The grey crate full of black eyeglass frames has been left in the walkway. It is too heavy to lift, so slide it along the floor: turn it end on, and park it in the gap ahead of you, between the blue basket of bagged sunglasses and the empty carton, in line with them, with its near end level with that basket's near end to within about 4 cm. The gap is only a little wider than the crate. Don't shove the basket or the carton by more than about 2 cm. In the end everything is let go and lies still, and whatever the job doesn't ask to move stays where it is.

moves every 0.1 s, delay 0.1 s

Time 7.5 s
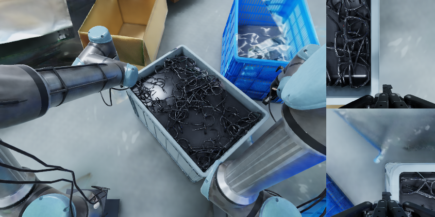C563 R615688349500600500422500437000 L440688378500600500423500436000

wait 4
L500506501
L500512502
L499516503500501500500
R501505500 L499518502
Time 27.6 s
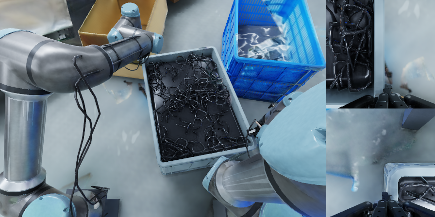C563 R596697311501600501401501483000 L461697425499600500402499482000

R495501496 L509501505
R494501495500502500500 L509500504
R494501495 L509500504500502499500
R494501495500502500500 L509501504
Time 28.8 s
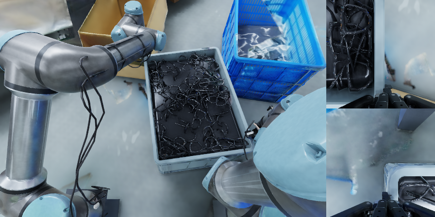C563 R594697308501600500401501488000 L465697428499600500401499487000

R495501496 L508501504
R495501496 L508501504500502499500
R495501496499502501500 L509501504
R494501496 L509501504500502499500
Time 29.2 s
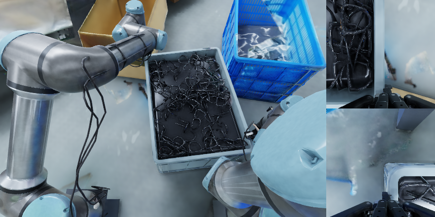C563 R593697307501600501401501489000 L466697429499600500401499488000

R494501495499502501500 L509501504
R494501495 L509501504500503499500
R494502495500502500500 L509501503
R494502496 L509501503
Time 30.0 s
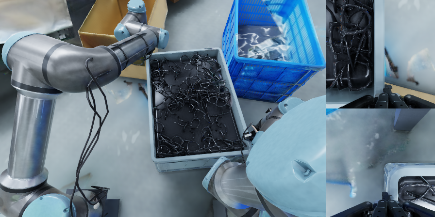C563 R592697306501600501400501493000 L468697431499600500400499492000

R495501496 L509501504499502499500
R495501496500502501500 L509501503
R495501496 L509501503500503499500
R494501496499502501500 L509501503
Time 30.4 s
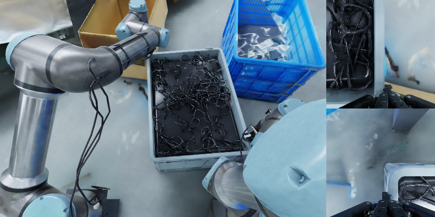C563 R591697305501600501400501494000 L469697432499600500400499493000

R494501496 L510501503
R494501496499502501500 L510501503
R494501496 L510501503500502500500
R494501496500502501500 L510501503
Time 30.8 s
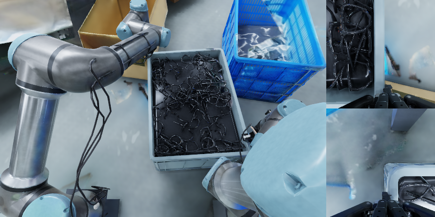C563 R590697304501600500400501496000 L470697433500600500400500494000

R494501496 L510502503500503500500
R494501496500502501500 L509502503
R494501496 L509502503
R494501496500502501500 L509502503499503499500
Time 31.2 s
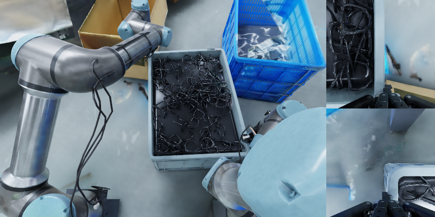C563 R589697303501600501400501497000 L471697434499600500400499496000

R494502496 L509502503
R494502496500502501500 L510501503
R494502496 L510501503500502499500
R495501496499502500500 L510501503
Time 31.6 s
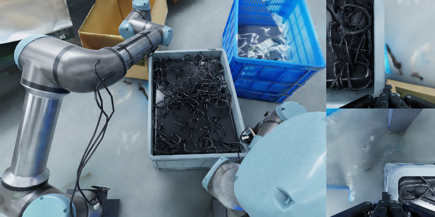C563 R589697302500600501400500498000 L472697435500600500400499498000

R495501496 L510501503500502499500
R495501496499502500500 L510502503500503500500
R494501496 L510502503
R494501496500502501500 L509502503
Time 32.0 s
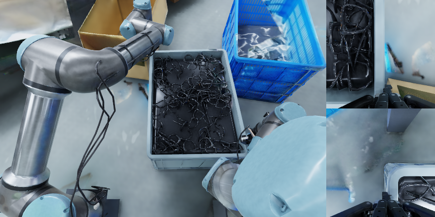C563 R588697302501600500400501500000 L474697436500600500400500499000

R494501496 L509502503500503500500
R494501497500502501500 L509501503
R494501497 L509501502
R494501497500502501500 L510501502499502499500
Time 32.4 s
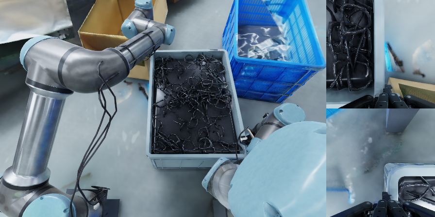C563 R587697301501600500400501502000 L475697437499600500400499501000

R494501497 L510501502
R494501496500502501500 L510502503499502499500
R495501497 L509502502
R495501498 L508502501
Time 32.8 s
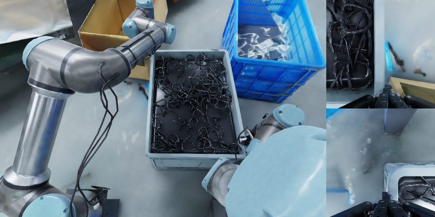C563 R586697300501600501400501503000 L476697438499600500400499502000

R496501499 L504501500
R497501499 L501501499
R497501499 L500497499
R497501499 L499493499
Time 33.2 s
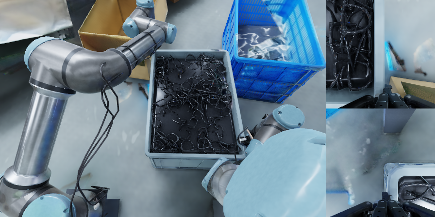C563 R586697300501600501400501504000 L476697439500600500400500503000

R497501499 L499490499
R497501499 L498488499
R498501500 L498488500
R498501500 L498488500
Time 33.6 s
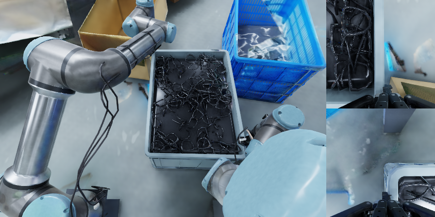C563 R586697300501600501400500504000 L476695438500600499400500503000

R498501500 L498489500
R498501500 L499489500
R498501500 L499489501
R498501500 L499490501
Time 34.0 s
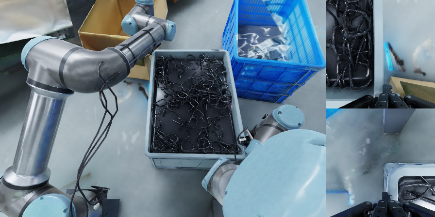C563 R586697300500600501400500504000 L476693438500600499400500503000

R498501500 L499490501
R498501500 L499491501
R498501500 L499492500
R498501500 L499492500
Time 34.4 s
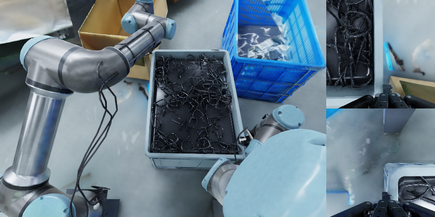C563 R586697300500600501400500504000 L476691438500600499400500503000

R498501500 L499493500
R498501500 L499493500
R498501500 L499493501
R498501500 L499494501
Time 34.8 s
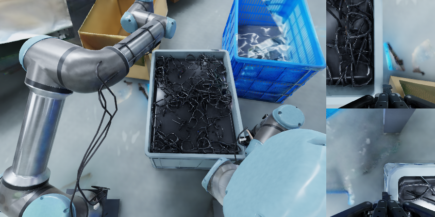C563 R586697300500600501400500504000 L476690438500600499400500503000

R498501500 L499494501
R498501500 L499494501
R498501500 L499494500
R498501500 L499494500
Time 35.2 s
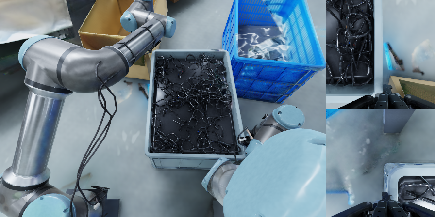C563 R586697300500600501400500504000 L476689438500600499400500503000

R498501500 L499494500
R498501500 L499494500
R498501500 L499495500
R498501500 L499496501
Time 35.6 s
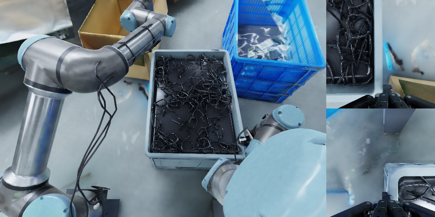C563 R586697300500600501400500504000 L476688438500600499400500503000

R498501500 L499496501
R498501500 L499497501
R498501500 L500498500
R498501500
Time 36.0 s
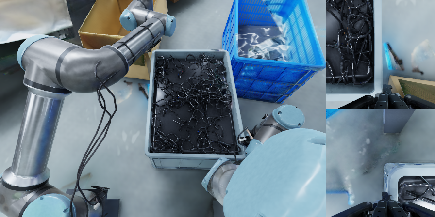C563 R586697300500600501400500504000 L475688438500600499400500503000

R498501500
R498501500
R498501500
R498501500
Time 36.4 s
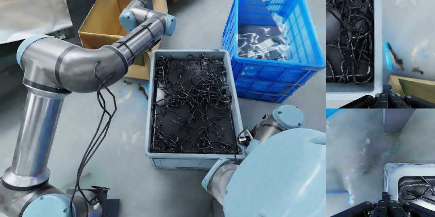C563 R586697300500600501400500504000 L476687438500600499400500503000

R498501500
R498501500
R498501500
R498500500
R498500500
R498501500 L503499498500501500500
R498501500 L511497491500504500500
R498501500 L524495480500508500500
R498501500 L539491466500512500500
R498501500 L554487449501517500500
R498501500 L566485432501522500500
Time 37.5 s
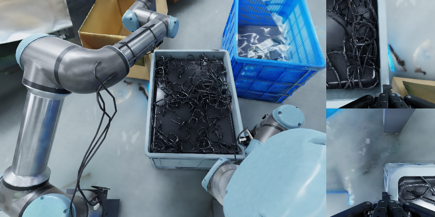C563 R586697300500600501400500504000 L482686433500600499400500510000

R498501500 L575483414501527500500
R498500500 L579482396500531500500
R498500500 L561486415500525500500
R498501500 L559486402500527500500
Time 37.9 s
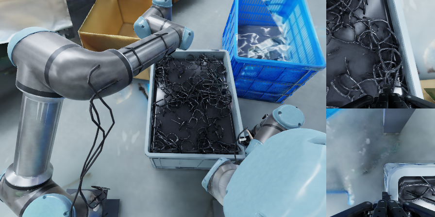C563 R586697300500600501400500504000 L500682412500600500405500532000

R498501500 L556487389500530500500
L542490409500524500500
L541491392500529500500
L534493378500532500500
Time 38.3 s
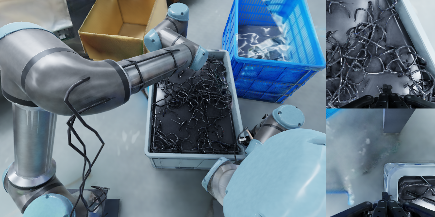C563 R586697300500600501400500504000 L512679389500600500414500551000

L525495400500526500500
L519497384500530500500
L510499374500533500500
L505500398500527500500
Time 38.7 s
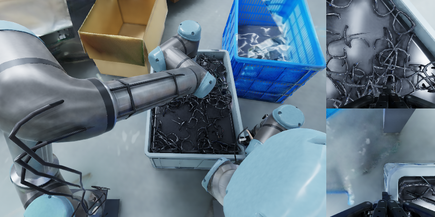C563 R586697300500600501400500504000 L519678362500600500429500571000

L496503387500530500500
L486506382500532500500
L474510373500535500500
L476509400500528500500
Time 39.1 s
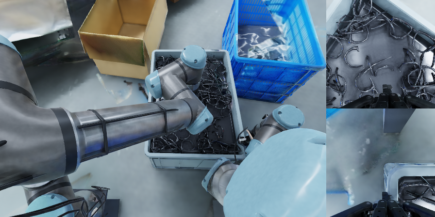C563 R586697300500600501400500504000 L518679333500600500450500587000

L468512402500529500500
L461515407500529500500
L453517408500530500500
L448519412500530500500
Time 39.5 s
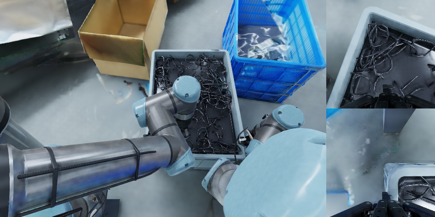C563 R586697300500600501400500504000 L510682309500600500473500596000

L448519423500528500500
L451518436500525500500
L459516451500520500500
L469512465500515500500
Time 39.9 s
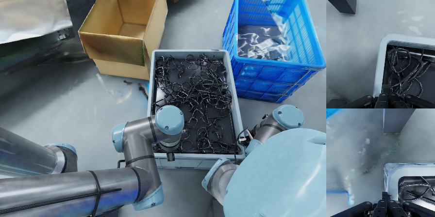C563 R586697300500600501400500504000 L498686291500600500495500600000

L480508478500509500500
L488505488500505500500
L494503494
L497501497
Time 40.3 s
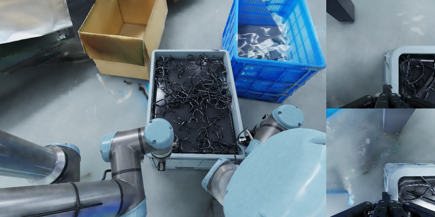C563 R586697300500600501400500504000 L493688286500600500502500600000

hold
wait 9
L501506501
L501512501
L501516501
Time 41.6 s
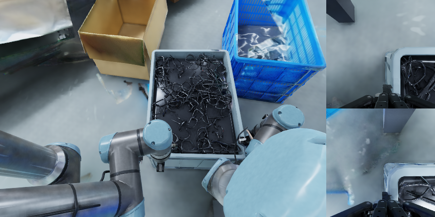C563 R586697300500600501400500504000 L493689286500600500503500600000

L499520500
L499521500
L499521500
L499520500
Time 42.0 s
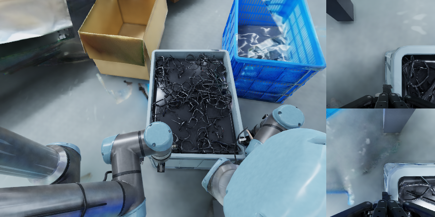C563 R586697300500600501400500504000 L493693286500600500503500600000

L499515504
L499510507
L499506508
L499503507
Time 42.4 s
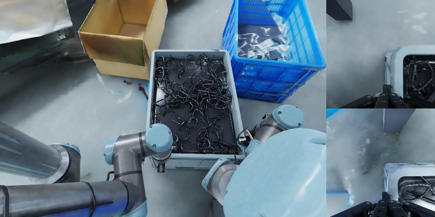C563 R586697300500600501400500504000 L493697287500600500503500600000

R497500500 L500501506
R496500500 L501500505
R496500500 L501500503
R496501500 L500500503
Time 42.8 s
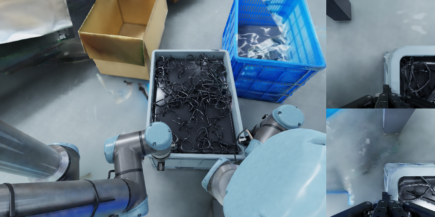C563 R585697300500600501400500504000 L493697288499600500503500600000

R496501500
R496501500 L499500502
R496501500 L499500502
R496501500 L499500502500501500500
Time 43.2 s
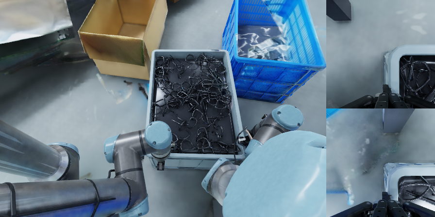C563 R585697300500600501400500504000 L493697288499600499503501600000

R495501500 L498500503
R495501500 L497500503
R494501500499501500500 L496500503
R494501500 L496500504
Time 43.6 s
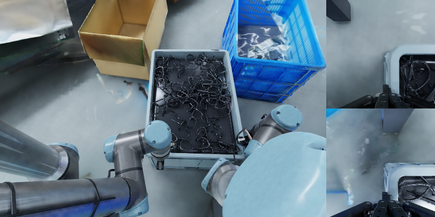C563 R584697300500600501400500504000 L492697288499600499504501600000

R494501500 L495500504501501500500
R494501500 L494500504
R493501500500501501500 L494500504
R493500500 L494500505501501499500
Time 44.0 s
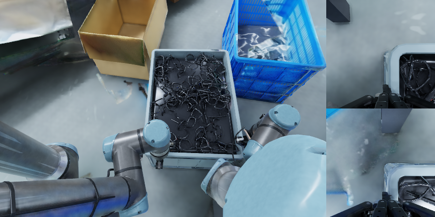C563 R583697300501600500400501505000 L491697289499600500504500600000

R493500500 L493500505
R492500500500501501500 L493500505500501500500
R493500500 L493499505
R493501500 L493499505500502500500
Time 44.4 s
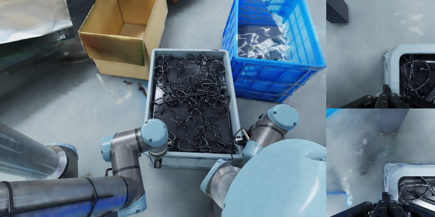C563 R582697300500600500400500506000 L490697290500600500505500600000

R493501500500501500500 L493499505
R493501500 L493500505
R493501500500502500500 L493500505
R493501500 L493500505
